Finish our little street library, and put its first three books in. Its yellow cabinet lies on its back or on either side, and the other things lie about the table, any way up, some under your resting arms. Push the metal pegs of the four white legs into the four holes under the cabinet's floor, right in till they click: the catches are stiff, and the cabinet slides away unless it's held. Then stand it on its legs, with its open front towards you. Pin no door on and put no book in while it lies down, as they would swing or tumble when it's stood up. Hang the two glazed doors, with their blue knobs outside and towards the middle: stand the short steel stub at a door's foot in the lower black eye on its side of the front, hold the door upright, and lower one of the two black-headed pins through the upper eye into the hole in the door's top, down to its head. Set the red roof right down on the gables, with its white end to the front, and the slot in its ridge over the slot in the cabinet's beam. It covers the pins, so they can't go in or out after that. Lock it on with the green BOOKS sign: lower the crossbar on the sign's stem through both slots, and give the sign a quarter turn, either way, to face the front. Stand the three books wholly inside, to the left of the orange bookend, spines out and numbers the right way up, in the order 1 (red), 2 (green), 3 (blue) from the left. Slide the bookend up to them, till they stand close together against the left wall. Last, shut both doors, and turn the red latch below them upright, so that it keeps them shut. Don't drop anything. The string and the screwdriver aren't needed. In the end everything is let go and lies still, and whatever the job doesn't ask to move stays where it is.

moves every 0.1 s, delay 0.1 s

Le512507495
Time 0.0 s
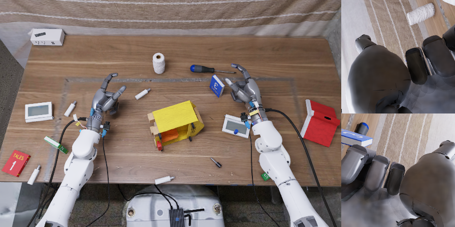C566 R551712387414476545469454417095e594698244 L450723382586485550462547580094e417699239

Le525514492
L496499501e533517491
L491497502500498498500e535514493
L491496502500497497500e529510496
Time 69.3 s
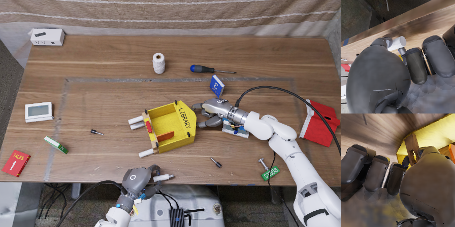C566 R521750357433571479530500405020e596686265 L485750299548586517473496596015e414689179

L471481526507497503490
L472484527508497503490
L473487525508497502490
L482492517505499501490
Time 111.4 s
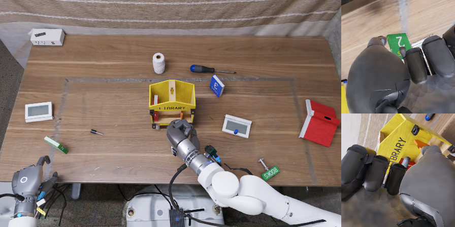C566 R511709337527542587589523461031e613684243 L389742303502591542446465576035e423683166

R528488496497507507500 L505500498497506509500
R536485496497508507500 L506500498497506511500
R523490497498505504500 L505500499498504507500
R524492498499505504500 L505500501498504506500
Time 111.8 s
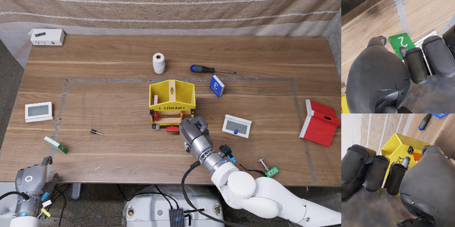C566 R522705336531548582583528452031e620676239 L390742302493592539456462581035e421681165

R529493496497506507500 L504499503497505509500
R537491496497508507500 L506499503497506510500
R524493497498505504500 L505499502498504506500
R524495496498505504500 L504500502498504506500
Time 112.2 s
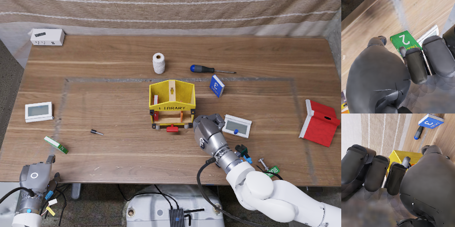C566 R534702335533554577576533444031e627663235 L392741304485592536466461585035e418680166

R530495495497506506500e513457488 L504500503497505510500
R536493495497507507500e511447486 L506500504497506511500
R524496496498505504500 L506500502498504506500
R524500495498505504500 L505500502498504506500
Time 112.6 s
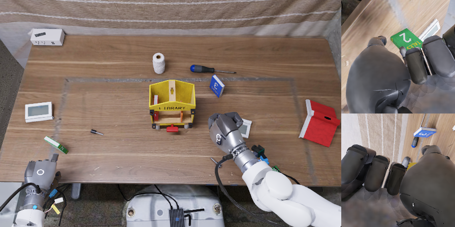C566 R545699335534560572567538437031e631652228 L393741305476591534477460589035e415679167

R531502494496507506500e495525445 L504500503497506510500
R544503494495510508500e492535433 L506499504497507511500
R534501497497508505500 L505500502498504506500
R528503497497506505500 L505500502498504506500
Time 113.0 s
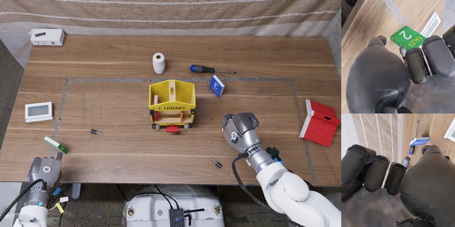C566 R556699333535566566558540429031e629656213 L394741306467588533489461592035e412678168

R531506496496506507500 L504500503498505509500
R541508496496509507500e490512465 L506500504497506510500
R527506497498506504500e493508478 L505501502498504506500
R525507497498506505500 L506499503498504507500
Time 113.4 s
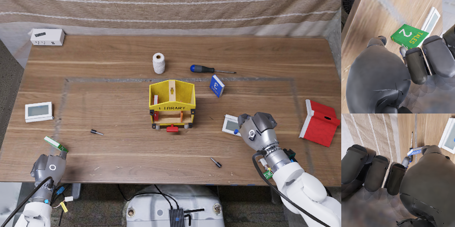C566 R568701333535572560548541423031e627660202 L396741307459585532499464593035e409677170

R530509496496507507500 L505499505497505510500
R539511495495508507500 L508499506497507510500
R526507497498505504500 L506499504499505506500
R527507497498506504500 L506500505498505508500e495501507
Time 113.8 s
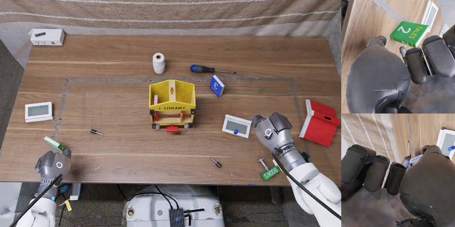C566 R579704332533578554537542417031e625661196 L397741309451581533510468594035e406676172

R529509496496507506500 L506500507497507512500
R527508497497506505500 L508498508497506510500
R519505498498504503500 L508498508497507511500
R515506497498503503500 L508499509496509515500
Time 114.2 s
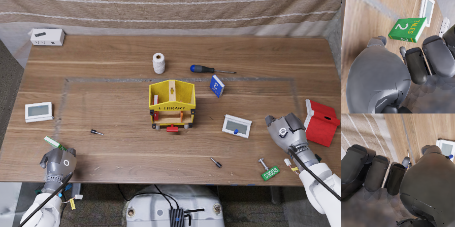C566 R588706331531582549528541413031e624661192 L398741312441573533523476594035e402676176

R510504498 L510499510496510516500
R505503498 L511499511496510516500
R500502499 L509500511496510516500
R500502499 L507501511496509515500
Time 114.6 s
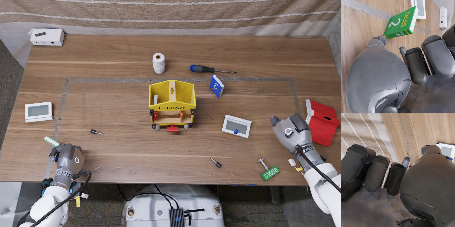C566 R590707331530583548526541413031e623661192 L401741316430560538540489591035e397674183

R500502499 L505501507497505509500
R499502499 L502502506498503505500
L499502506499503505500
L497503507499503505500
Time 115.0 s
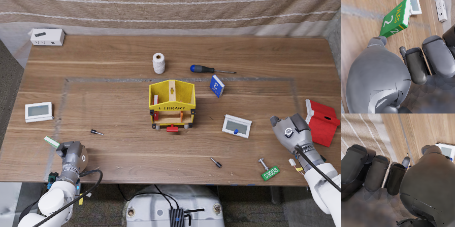C566 R590707331530583547526541412031e623661191 L401741319426554541546497589035e393674189

L498503504499502503500
L497503503
L496503503499501501500
L496503503
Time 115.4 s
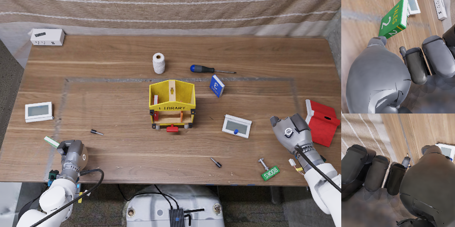C566 R590707331530583547526541412031e623661191 L400743320425552541548500588035e392674191

L498501502
hold
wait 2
L494505504
L489509507
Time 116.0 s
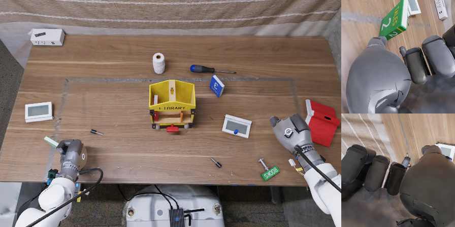C566 R590707331530583547526540412031e623661192 L399744321425552542549500587035e392674192

L486509508
L491506506
L492504505
L493504505
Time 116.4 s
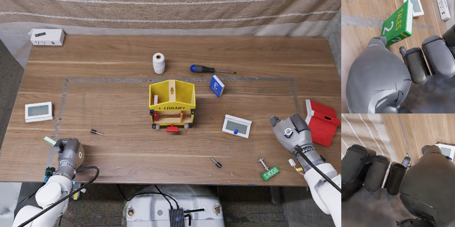C566 R590707331530583547526540412031e623661192 L395747323425552541549500587035e392675194

L493504505
L494503504
L495502503
L494502503
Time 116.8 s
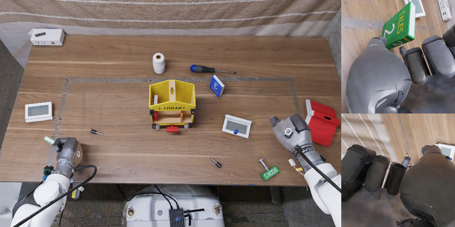C566 R590707331530583547526540412031e623661192 L393748324425552541549500587035e392675195

L494503504
L496502503
L498500501
hold
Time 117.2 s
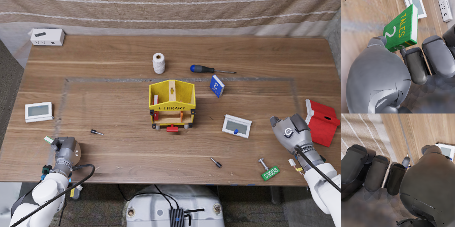C566 R590707331530583547526540412031e623661192 L391749325425552541549500587035e392675195

hold
hold
L500499501501500501465
L500499501501500501465
L501501499500500500489
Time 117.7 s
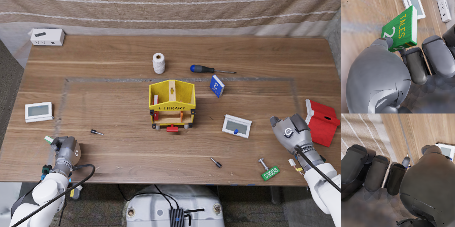C566 R590707331530583547526540412031e623661192 L391749325425551542549500587013e392675195

L500501499500500500489
L500501500500500500489
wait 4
R494505511500505506500 L507489499500502499490
R487511522500511512500 L513477499500504499490
R484512526500512513500 L523473502501507499490
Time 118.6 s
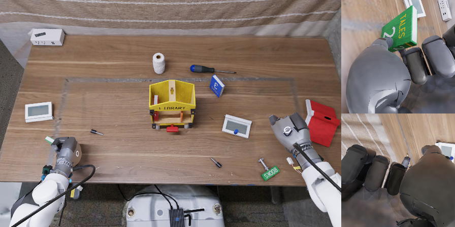C566 R588709334528585545516542411031e623664196 L394746324427553543551500586013e391674195

R483512525500510513500 L529476504502510499490
R488507520501507509500 L525485502501508499490
R490506518501507508500 L526490501501508499490
R490507518500508509500 L532491502501510499490
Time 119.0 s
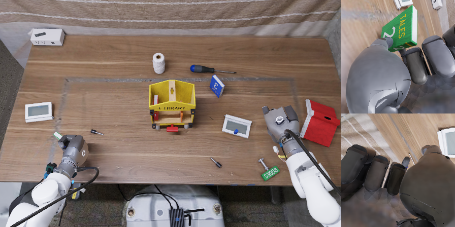C566 R583713342521589541499542409031e622672206 L404740326433553552560498580013e389671194

R489508519500508510500 L538491502501512499490
R493504514501505506500 L525494501501508499490
R493504514501506506500 L524494499501508499490
R492507517500508508500 L530492498501510499490
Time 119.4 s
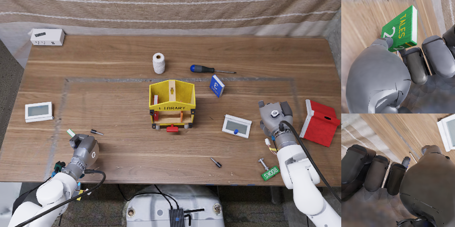C566 R580715347516590540487542410031e619680213 L416738326441554560570496572013e388669195

R488509519500509510500 L538490497501512499490
R492504514501505507500 L525493498501507500490
R492504514501505507500 L524493496501507500490
R493506517500508508500 L529490493501509500490
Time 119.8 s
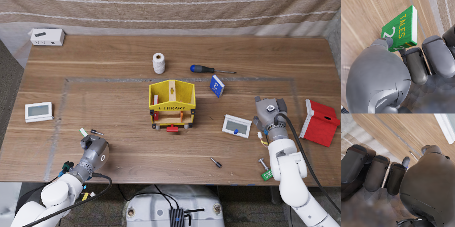C566 R576718353510592538475540412031e613687219 L427736325449554567578495563013e387667196

R489509519500509510500 L537488491501512500490
R491505514500505507500 L524491495501508500490
R492505513500505507500 L523491494501507500490
R493506516500508508500 L528489491501509500490
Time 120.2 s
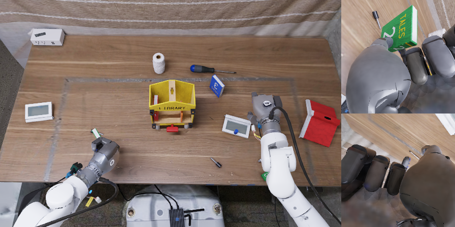C566 R573721358503593537463536414031e606694225 L438733322458554573585494553013e386665197

R490509519500509509500 L536487488501511500490
R492505514500505506500 L523491493501507501490
R492505514500506507500 L524492496501507501490
R492507517501508509500 L531492496501510501490
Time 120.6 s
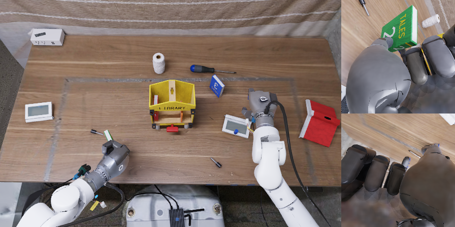C566 R570723364498593537451531419031e597699231 L449730319466553578590494543013e384663200

R488509519500509510500 L538489497501511500490
R489509520500509510500 L538491502501511501490
R488508521500509510500 L538492507502511501490
R489508520500509510500 L537492510502511502490
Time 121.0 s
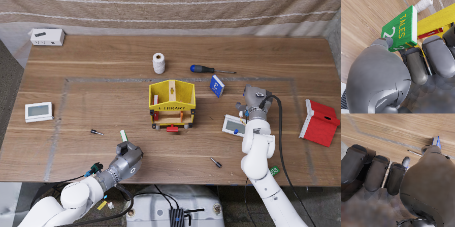C566 R565727371490592537438523425031e587703237 L463728319478553582596495529013e384665208

R489508520500508510500 L538494512502511502490e507521530
R489508520500508509500 L538495515502511502490e512527530
R490508519500509509500 L539494517501511500490
R493505513500506506500 L525494514501507500490
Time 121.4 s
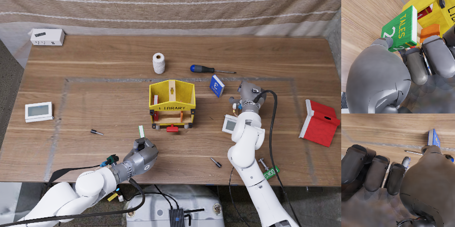C566 R561731378482591538427514433031e577704244 L477728323489552585599498514013e386671220

R493506513500506507500 L522494514502506501490
R492509516500507508500 L523497512502506501490
R491509516500507507500 L524496511501506500490
R496505511500505505500 L516496508501504500490
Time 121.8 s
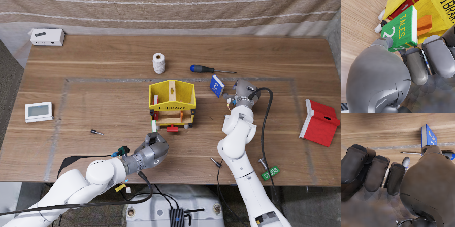C566 R557734383477589540421507439031e569704249 L486727328496551586600499506013e390677228

R498506510500504504500 L511496507501503501490
R499507509500504503500 L508497505
R497507508500504503500 L508497505501502500490
R498505507500503503500 L506497504
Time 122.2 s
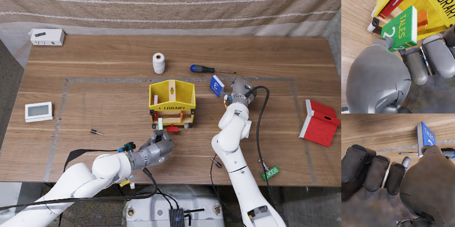C566 R555736386475588541418504442031e564703252 L489727330498551586600500502013e392680232

R499505506500502503500 L505498503
R500505505 L503498503
R499506505500502501500 L501498503
R499506505 L499498502
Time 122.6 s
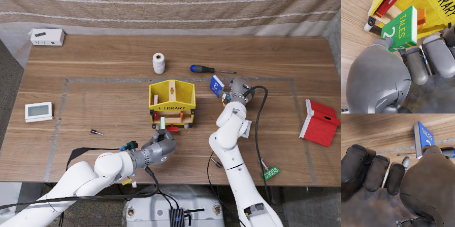C566 R554738388474587542417502444031e562703253 L490727330499551586600500502013e393680233

R499504503 L499498502
R501501501 L499498502
L499498501
L500498501
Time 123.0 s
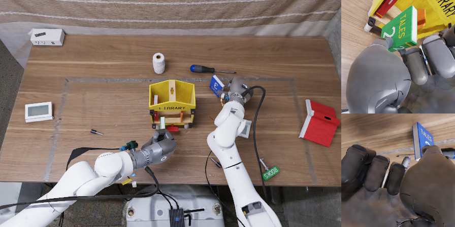C566 R553739389474587542417501444031e560702254 L490727330499551586600500502013e393681233

hold
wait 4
L500500511500501499490
L500500521
L499499518
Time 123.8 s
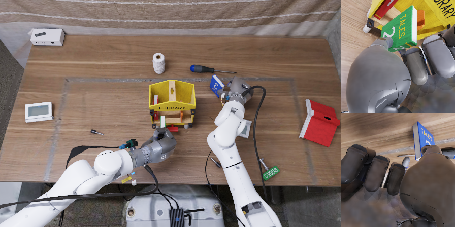C566 R554739389474587542417501445031e560702254 L490727334500550586600499501013e393681235

L500499515500500498490
L501501514
L500501517500500498490
L501500511
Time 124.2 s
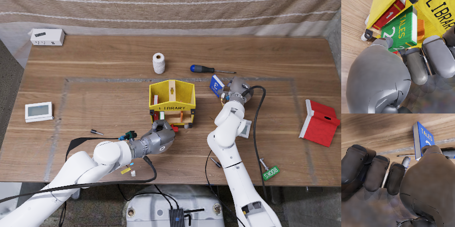C566 R554739389474587542417501445031e560702254 L490726340501550587600497501013e395682238

L501501508
L501502507499501499490
L501501508
L500501509500500499490
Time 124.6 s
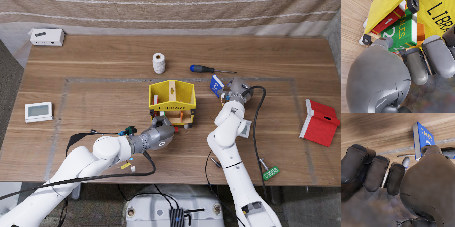C566 R554739389474587542417501445031e560702254 L490727343502551586600496500013e396682240

L501501508
L501503505
L501503504
L501502502
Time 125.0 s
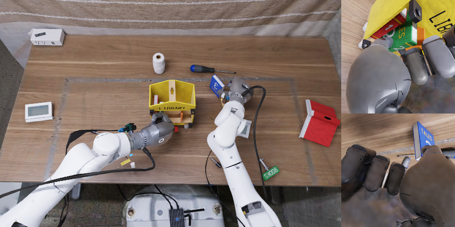C566 R554739389474587542417501445031e560702254 L489727346502550587600495500013e397682241

hold
hold
L502501499
hold
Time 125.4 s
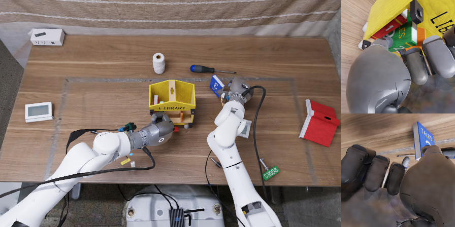C566 R554739389474587542417501445031e560702254 L490727346502550586600495500013e397683242

hold
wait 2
L500500500500500499524
L500500500500500499524
L499501500500500500517
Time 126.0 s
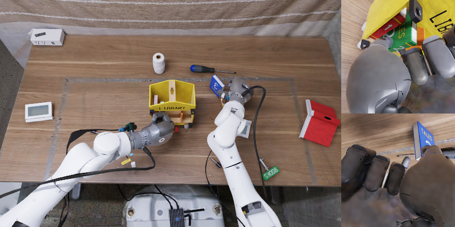C566 R554739389474587542417501445032e560702254 L490727346503550587600494500029e397683242

hold
hold
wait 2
L499500493
L499500488
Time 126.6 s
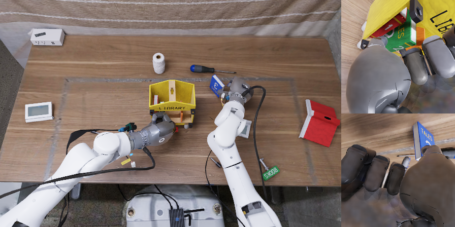C566 R554739389474587542417501445032e560702254 L490728345502550587600495500031e396683241

L501500486
L501500489
L500499491
L500499492
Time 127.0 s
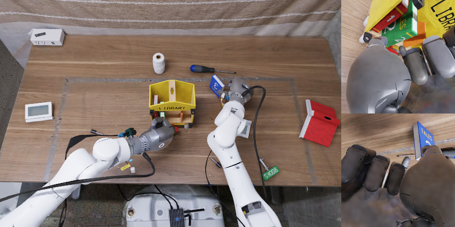C566 R554739389474587542417501445032e560702254 L490728341503550586600495500031e395682238

L500499493
L501499492
L501499493
L501499496
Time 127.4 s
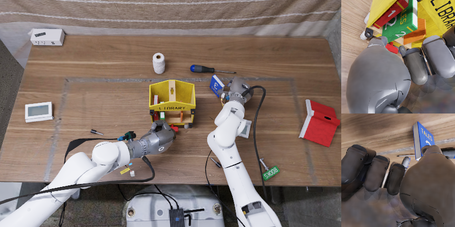C566 R554739389474587542417501445032e560702254 L490728338503550586600495500031e394681236

hold
hold
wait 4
L506504501505506500500
L512509502511511500500
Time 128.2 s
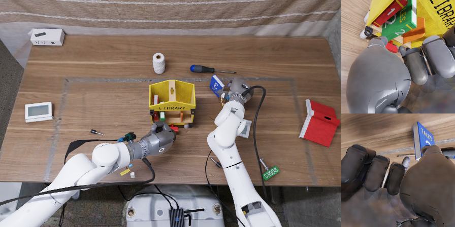C566 R554739389474587542417501445032e560702254 L491727338505546588600495497031e394682236

L514516499510512500500
L514517498509511500500
L508511504505506500500
L504505509
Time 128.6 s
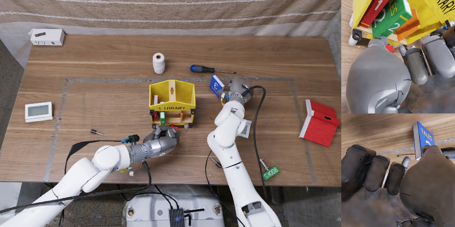C566 R554739389474587542417501445032e560702254 L495732339518535592598497482031e395683236

L501500513
L501499513
L501501511
L501501509
